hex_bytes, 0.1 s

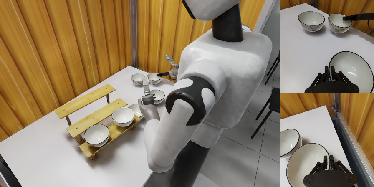R 142 680 1103, -66 49 57, 72 18 67, 7. L 55 683 839, 5 49 87, 98 -18 5, 7. Camera 734, 0 62 78, 100 0 0

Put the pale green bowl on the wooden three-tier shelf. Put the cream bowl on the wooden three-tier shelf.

800800800800800800FFF8087F3801800800800FFF
